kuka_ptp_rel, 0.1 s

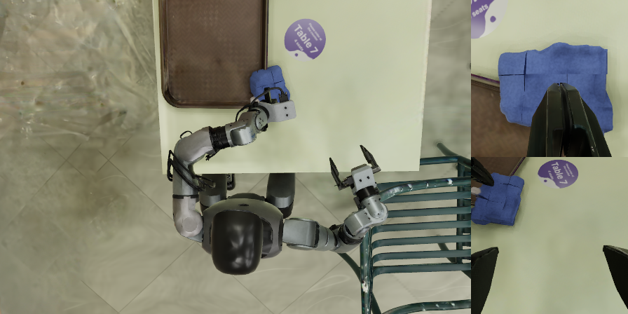R joints 10 -36 -67 -49 16 74 84, 173 -272 195, 73 36 -58, 39 -92 -7, 82. L joints -94 19 -70 14 -65 67 -6, 299 -78 94, 22 -40 -89, -97 -22 -14, 0. Camera 439 -4 1361, -23 3 -97, 2 -100 -3

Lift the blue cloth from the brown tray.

L: PTP_REL {A1 -0.07, A2 -0.31, A3 -0.67, A4 0.14, A5 -2.09, A6 0.51, A7 2.74}
